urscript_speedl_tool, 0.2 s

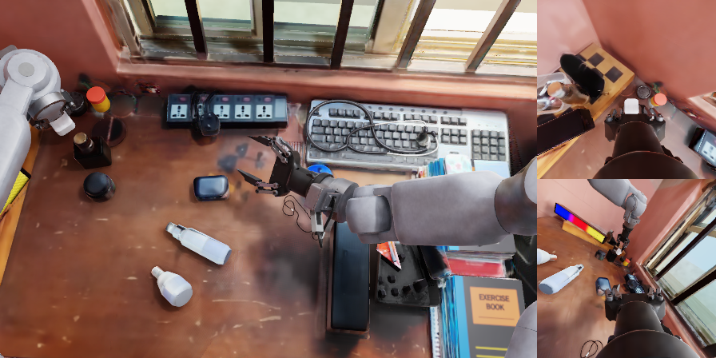R -45 865 418, -76 33 56, 31 -57 76, 70. L -456 910 524, -25 92 30, 77 0 64, 42. Camera 989, 0 92 39, 100 0 0

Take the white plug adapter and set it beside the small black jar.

speedl(in_tool([0.000, 0.000, 0.000, 0.00, 0.00, 0.00]), a=5) # right
rq_move(53) # right
speedl(in_tool([-0.028, -0.004, 0.060, 0.07, -0.24, -0.10]), a=5) # left
rq_move(174) # left
